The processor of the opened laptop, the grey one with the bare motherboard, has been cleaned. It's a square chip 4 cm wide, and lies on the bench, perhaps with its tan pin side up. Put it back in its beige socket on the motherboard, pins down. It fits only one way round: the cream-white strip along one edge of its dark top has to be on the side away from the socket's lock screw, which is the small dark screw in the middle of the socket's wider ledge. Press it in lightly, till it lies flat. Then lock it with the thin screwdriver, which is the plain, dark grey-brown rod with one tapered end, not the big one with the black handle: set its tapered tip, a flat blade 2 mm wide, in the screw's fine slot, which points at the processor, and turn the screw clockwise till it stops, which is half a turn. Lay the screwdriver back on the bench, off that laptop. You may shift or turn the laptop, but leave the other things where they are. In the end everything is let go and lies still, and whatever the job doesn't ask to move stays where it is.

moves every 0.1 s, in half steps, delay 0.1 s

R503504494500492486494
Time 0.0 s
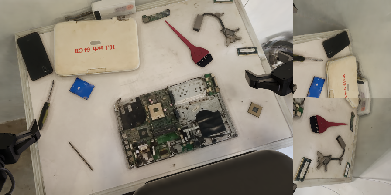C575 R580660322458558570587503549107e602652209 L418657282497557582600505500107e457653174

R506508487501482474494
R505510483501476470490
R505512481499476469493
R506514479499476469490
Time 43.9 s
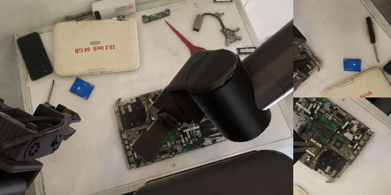C575 R512656282487599508421485559005e586566301 L459644275513596523543474586022e394592200

R500512502498494487496
R500512502498492487496
R501512504498494487496
R502512500498494487496
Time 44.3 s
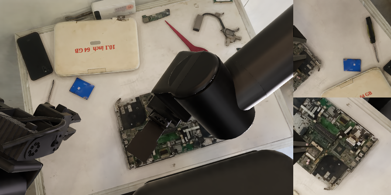C575 R513658282495600506417493555005e581563300 L459644275513596523543474586022e394592200

R500506502499496492496
hold
hold
hold
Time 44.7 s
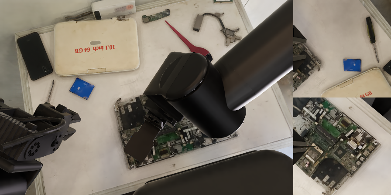C575 R513659282499600506416496554005e578562300 L459644275513596523543474586022e394592200

hold
R497508504500496500496
R497514504500494500496
R501516504500494500496
R500510502
R502508502500496498496
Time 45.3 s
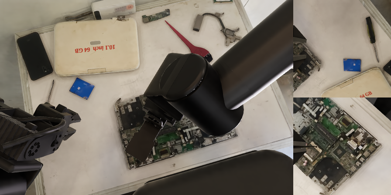C575 R512661283498600506414496551005e578562300 L459644275513596523543474586022e394592200

R499508504
R499510504500496500496
R497510504500494500496
R500508502
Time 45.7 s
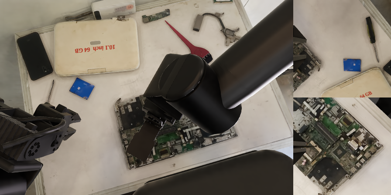C575 R512663283498600506412496547005e577563300 L459644275513596523543474586022e394592200

R500504502e504512503
Re506512503
R501502496
hold
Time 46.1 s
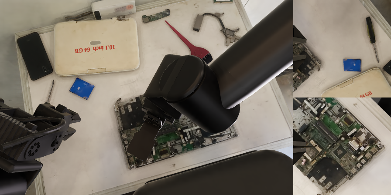C575 R512663284499600506412496547005e577564300 L459644275513596523543474586022e394592200

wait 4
R502500500
hold
hold
hold
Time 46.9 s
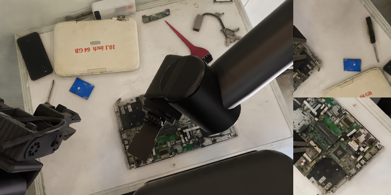C575 R512664284498600506412496547005e578564301 L459644275513596523543474586022e394592200

hold
R500502502
R502504502
R502504502
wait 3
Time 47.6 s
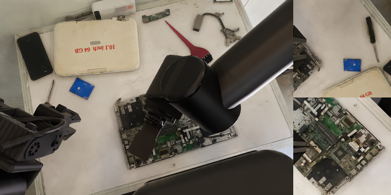C575 R512664284499600506412496547005e578564301 L459644275513596523543474586022e394592200

R498500502
R496500499
R498500500
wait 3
R500502500
R500504500
R500504500
hold
hold
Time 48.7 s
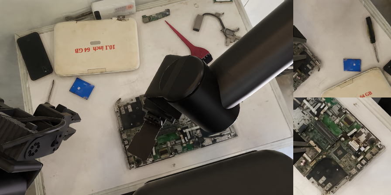C575 R512664284499600506412496547005e578565301 L459644275513596523543474586022e394592200

hold
R500504500
R500504500
R500504500
R500504500
R500504500
R500504500
R500504500
R500504500
R500504500
R500504500
R500504500
R500504500
R500504500
R500504500
R500504500
R502504498500510500496
R504504499500518502496
R505506497498522502496
R505506497498524502496
R505506497498524500496
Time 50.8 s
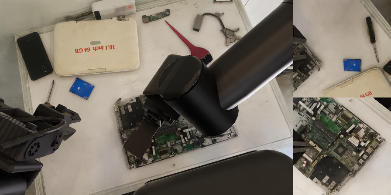C575 R512664284498600506420495559005e578570302 L459644275513596523543474586022e394592200

R503506496498524500496
R503506496498524500496
R503506496498524500496
R503506496498524502496
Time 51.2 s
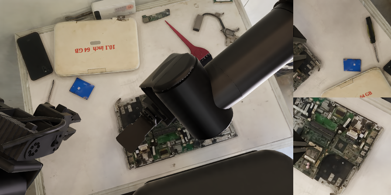C575 R512664284498600506431494572005e577577302 L459644275513596523543474586022e394592200

R503506496498524502496
R503506496498524502496e494528501
R503506496498524500496e490518498
R502506498498522500496
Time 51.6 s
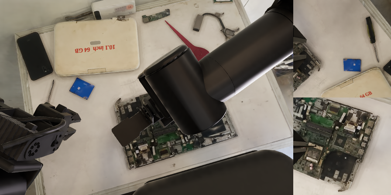C575 R512664284498600507444493583005e576583303 L459644275513596523543474586022e394592200

R503506496498522500496
R502506498496524499496e492496499
R502506498496524499496
R502506498498522500496
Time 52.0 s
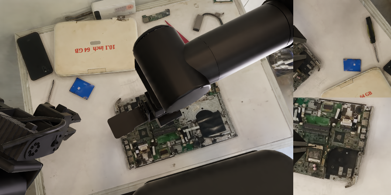C575 R512664284498600506459493591005e574582302 L459644275513596523543474586022e394592200

R502506498498522500496e496462499
R502506498498524500496e496444499
R508504501500522498496
R512504502500512498496
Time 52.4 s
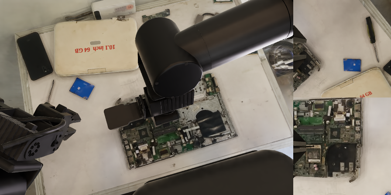C575 R511665284497600506474494596004e574577302 L459644275513596523543474586022e394592200

R510504500
R510504500e500490500
R510504500
R510504500
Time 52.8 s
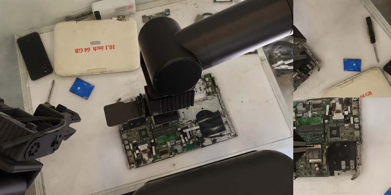C575 R511665284497600506476494597004e574575302 L459644275513596523543474586022e394592200

R510504500
R510504500
R510506500
R510506500
R510504500
R510504500
R510504500
R510504500
R510504500498510498496
R513504498498520498496
R513504498498522498496
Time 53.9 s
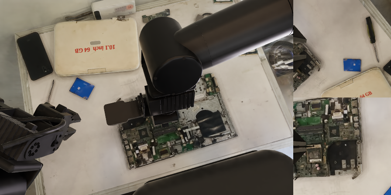C575 R511665284497600506483493598004e574574302 L459644275513596523543474586022e394592200

R513504498498522498496e504480499
R513504498498522498496e506482499
R515504497498522498496
R515504497498522498496
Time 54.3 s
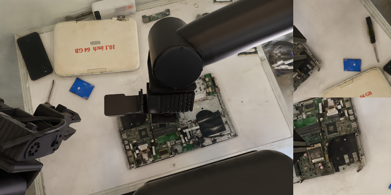C575 R511664284497600507500493600004e575571302 L459644275513596523543474586022e394592200

R513504496498522498496
R513506496498522498496
R513506494496522497496
R511504494496522497496
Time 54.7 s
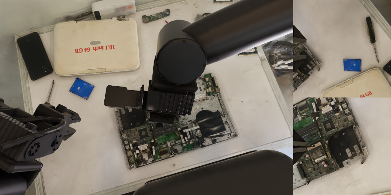C575 R511664285497600507517494598004e577570302 L459644275513596523543474586022e394592200

R511504494498520500496
R511504494498520500496
R511504494496522499496
R512506492496522497496
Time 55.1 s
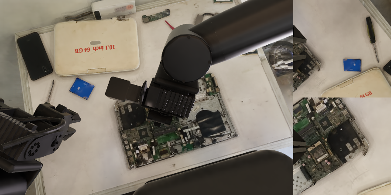C575 R511664285497600507533495594004e580570302 L459644275513596523543474586022e394592200

R510506492498522498496
R510504492498520500496
R510504492496520499496
R510506492496522499496
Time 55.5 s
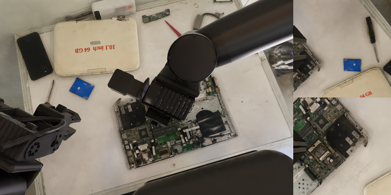C575 R511664285498600507548495588004e582571302 L459644275513596523543474586022e394592200

R508506489496522499496
R508504489496512499496
R508504489
R508504489
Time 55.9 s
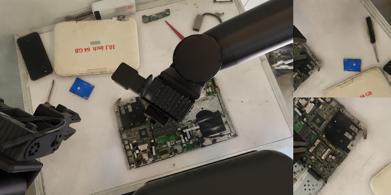C575 R511664285498600507556495583004e584572302 L459644275513596523543474586022e394592200

R506506489
R506504491
hold
hold
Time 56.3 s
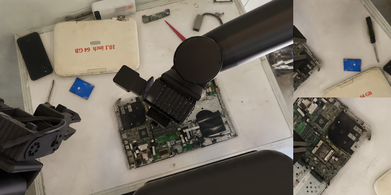C575 R512665284498600505556496583004e584572302 L459644275513596523543474586022e394592200

hold
R498490500
R500482500
R499484506502502500496
R498492512504504503496
R496496513504504503496
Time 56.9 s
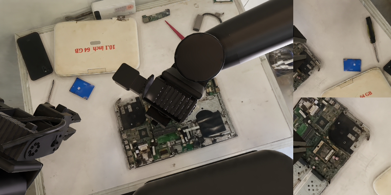C575 R512663284498600506557496582004e585570302 L459644275513596523543474586022e394592200

R498496512504504503496
R498496512
R499498506
R499498504
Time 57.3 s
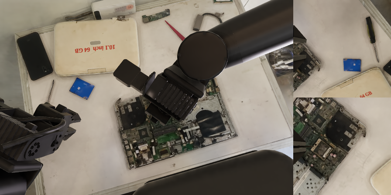C575 R512662286497600507558496581004e586570302 L459644275513596523543474586022e394592200

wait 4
R496504501500510502496
R492506499500518502496
R494508491498520500496
R497506491498510500496
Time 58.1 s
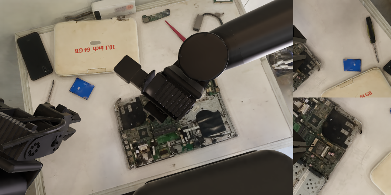C575 R510663286497600508567496574004e586571302 L459644275513596523543474586022e394592200

R501504494
R501502496
R501502496
R501502496
R501502496
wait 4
R500502498
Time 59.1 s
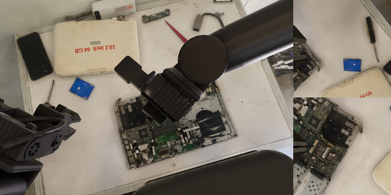C575 R511663285497600507567497574004e586572302 L459644275513596523543474586022e394592200

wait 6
R500502498
hold
hold
hold
hold
R500502500
R502504498
hold
